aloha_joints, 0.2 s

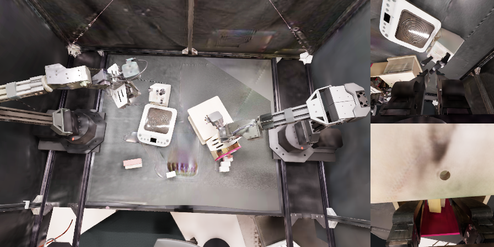R joints 8 4 33 0 54 70, -47 -155 52, -1 -1 -100, 48 -88 0, 38. L joints 16 -33 36 4 56 -7, 104 189 238, 18 -47 -86, 94 34 1, 8. Camera -236 -2 996, 28 1 -96, 4 -100 0
[0.284, -0.576, 0.626, 0.067, 0.974, -0.116, 0.12, 0.143, 0.074, 0.573, -0.004, 0.940, 1.225, 0.60]

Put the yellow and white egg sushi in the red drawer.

[0.284, -0.576, 0.626, 0.067, 0.974, -0.116, 0.11, 0.142, 0.085, 0.582, 0.000, 0.920, 1.218, 0.33]
